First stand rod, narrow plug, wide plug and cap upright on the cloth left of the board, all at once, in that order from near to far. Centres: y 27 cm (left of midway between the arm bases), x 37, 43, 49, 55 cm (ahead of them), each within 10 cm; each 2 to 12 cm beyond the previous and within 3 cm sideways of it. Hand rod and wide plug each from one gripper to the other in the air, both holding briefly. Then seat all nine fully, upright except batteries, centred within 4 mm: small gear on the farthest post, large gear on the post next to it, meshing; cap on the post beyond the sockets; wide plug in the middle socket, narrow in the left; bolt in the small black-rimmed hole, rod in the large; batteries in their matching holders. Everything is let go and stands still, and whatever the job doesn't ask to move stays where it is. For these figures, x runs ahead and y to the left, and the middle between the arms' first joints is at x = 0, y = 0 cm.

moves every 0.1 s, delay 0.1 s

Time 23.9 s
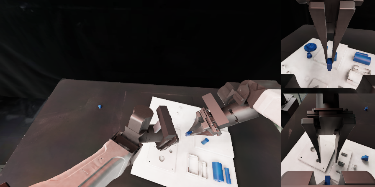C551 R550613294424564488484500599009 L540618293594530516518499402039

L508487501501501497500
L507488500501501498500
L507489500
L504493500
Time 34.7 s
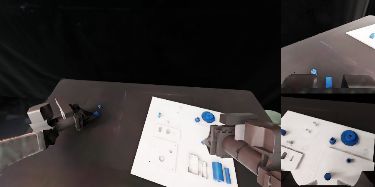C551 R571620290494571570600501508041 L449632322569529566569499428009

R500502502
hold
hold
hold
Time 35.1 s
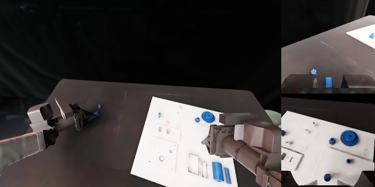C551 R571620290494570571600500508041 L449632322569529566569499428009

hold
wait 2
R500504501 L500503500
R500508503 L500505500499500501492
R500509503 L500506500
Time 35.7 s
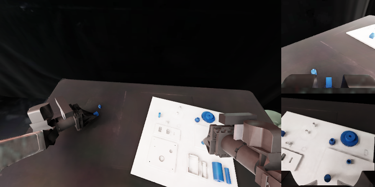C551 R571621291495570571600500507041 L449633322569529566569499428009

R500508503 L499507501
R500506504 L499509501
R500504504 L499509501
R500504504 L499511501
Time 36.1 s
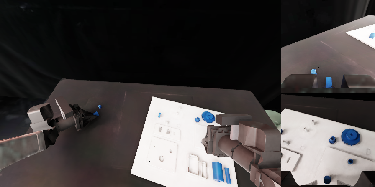C551 R571624291495571570600500507041 L449633322569529566569499428009

R500505504 L498512501
R500504504 L498511501
R500504503 L498510501
R500501502 L498508501
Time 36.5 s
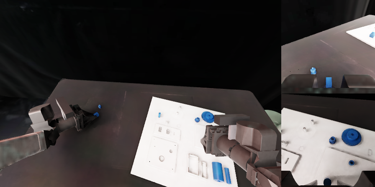C551 R571626292495571570600500507041 L449634321569529566569498428009

L499507501
L499508501
L499508501
L498507501
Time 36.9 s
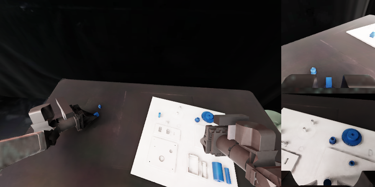C551 R571626292495571571600500507041 L449634322569529566569499428009

L498504501
L499502501
L499502501
L499502501
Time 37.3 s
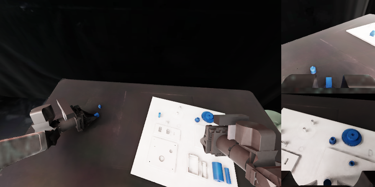C551 R571626292495571571600500507041 L449635322570529566569499428009

L498502501
L499502501
L499502501
L499502501
L499502500
L499502500
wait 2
R500500500500500500460
R500500500500500500460
R500500500500500500473
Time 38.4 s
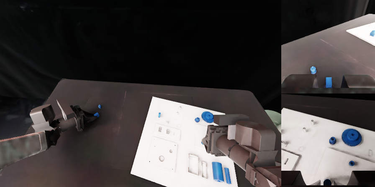C551 R571626292495571571600500507020 L449635322570529566569499428009

R500500500500500500487
R501500500500500500488
R501500500500500500488
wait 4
R500485500 L500496501501500500540
R500470500 L500492501502500501540
R498462500500495499490 L499477503506500502536
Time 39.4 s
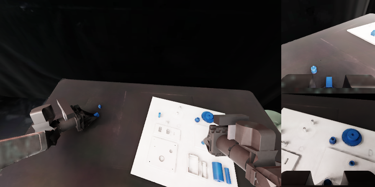C551 R571625292495571570600500507013 L449636322569530566570499428024

R497460500501489499490 L500460505510502502514
R494470498501482499490 L505450505508498504500
R492483494499476499490 L512440504505496505500
R491492491497474499490 L527441503501493506488
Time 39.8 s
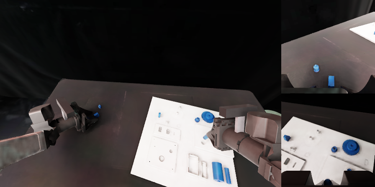C551 R570615295489569572599499516013 L448633322565532569572501431050

R488493492497474499490 L542451501497491506488
R488492495498477499490 L542466499494491504500
R487494497499478500490 L541478496492490503500
R488497496498479500490 L537482496491488502500
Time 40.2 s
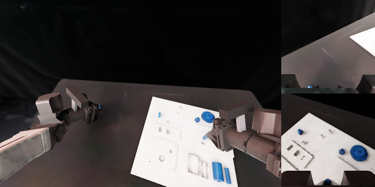C551 R568613294474569567593498537013 L460623324558540571576506435038

R489498496498479500490 L538479497492487502500
R488496496498479500490 L542472499494488501500
R488495497499479500490 L544466502496488501500
R487495496499479500490 L543463504497488500500
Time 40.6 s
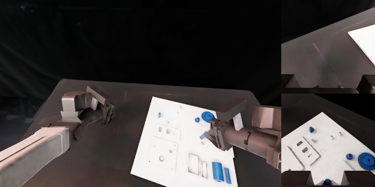C551 R565612294462570561584499554013 L473625323547554570582502443038

R488495496499479500490 L542464504497488499500
R488496495498479500490 L543467502496488499500
R488496496498479500490 L543472501495489498500
R487496495498479500490 L544479499494489498500
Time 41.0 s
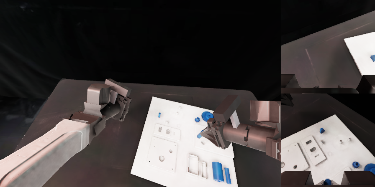C551 R561611294452570552572498569013 L486620324537560571587504451038

R487497494498479500490 L545487498492489499500
R487496493498479500490 L544493496491489499500
R486497493498479500490 L544493495490488499500
R486496493498478501490 L544491495490488498500
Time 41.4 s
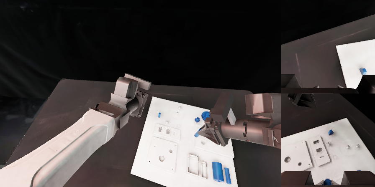C551 R559610295444571543559498581013 L501618325529566570591504459038

R486497493498479501490 L543490496490488498500
R485496492498477501490 L544492495489487498500
R485497491498477501490 L543495493488486498500
R485496491499478501490 L539497491487487498500
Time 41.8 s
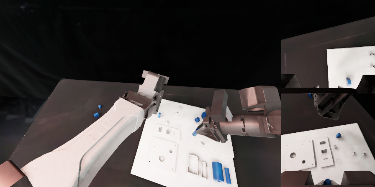C551 R556609296438572531543498590013 L515617327519572567595503469038

R485497490498478501490 L529504489489489498500
R486497489498479501490 L519508488490491498500
R487497491498480501490 L512510489492493497500
R489497490498484502490 L511506492495495496500
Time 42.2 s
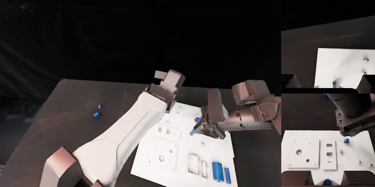C551 R553609296433572519525498597013 L524621327510578561598504479038

R490497490498486502490 L512501495498498495500
R491497491498488502490 L513496497500500494500
R491496492498488502490 L514495499501501493500
R491496493498489502490 L514497499501501493500
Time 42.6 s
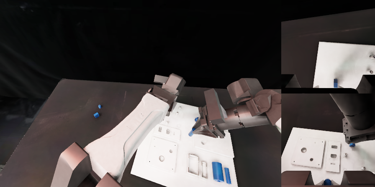C551 R552609295431572510513498599013 L523625325506581558598505483038

R491496493498489502490 L514500500501501493500
R491497493498489502490 L514502500501501493500
R492497494499491502490 L514502500501501493500
R493497494499494502490 L514499500501501493500
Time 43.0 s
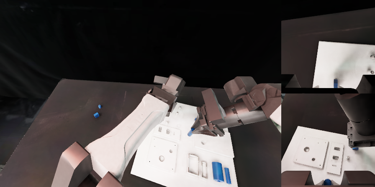C551 R551608294431572504504499600013 L523626325506581558598505483038

R494497494499496502490 L514496500502501493500
R494497496499497502490 L515494500502501492500
R494497496499498502490 L514493500502502492500
R495497498 L515492500502502492500
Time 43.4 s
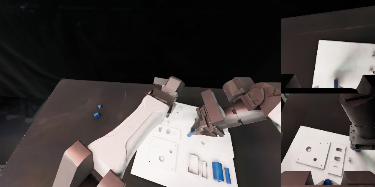C551 R551608293430572501501499600013 L523628325505582558599505484038

R497498499 L514490500502502493500
L510490499501501494500
L506490500501501496500
L503490500
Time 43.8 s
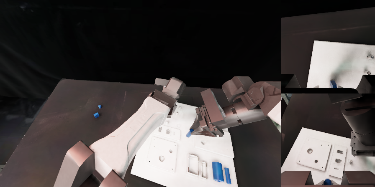C551 R549607293429571500500500600013 L526629325509581558598501483038

L501490500
L500490500
L499490501
L499492501
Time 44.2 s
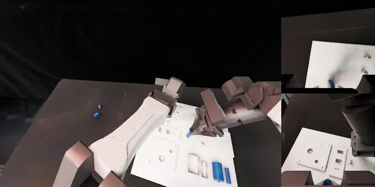C551 R549607293429571500500500600013 L527628325511581558598499482038

L499496501
hold
hold
hold
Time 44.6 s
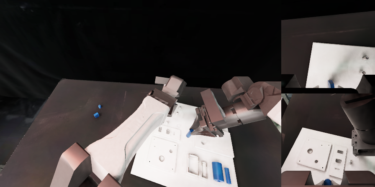C551 R549607293429571500500500600013 L527626325512580559598499482038

L503505500500495501500
L506507500500491500500
L508509500499488500500
L507516500499491501500
L502526500497494503500
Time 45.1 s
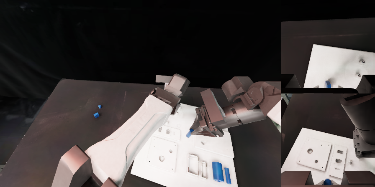C551 R549607293429571500500500600013 L530622326511578562599496488038

L496533498496496505500
L495535499495497505500
L495534500496498505500
L496533500496498504500
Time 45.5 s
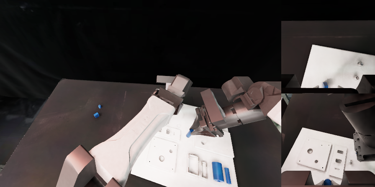C551 R549607293429571500500500600013 L530623326509578562599496491038

L496532500496498504500
L496531500497498504500
L496530500497498504500
L496529500497498504500
